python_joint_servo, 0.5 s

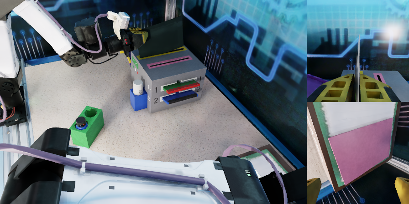R joints -18 107 92 -39 -6 -100, 474 -439 161, 58 -7 -81, 81 -7 58, 91. L joints -14 99 41 68 -13 1, 471 227 238, 99 -1 16, -1 -100 1, 5. Camera 160 -514 658, 32 67 -67, 91 -41 3
right.servo_j([-0.321, 1.874, 1.598, -0.680, -0.108, -1.745])
right.gripper.move(0.091)
left.servo_j([-0.242, 1.729, 0.710, 1.186, -0.235, 0.026])
left.gripper.move(0.005)

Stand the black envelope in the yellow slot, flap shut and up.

right.gripper.move(0.092)
left.servo_j([-0.239, 1.735, 0.747, 1.037, -0.242, 0.008])
left.gripper.move(0.000)
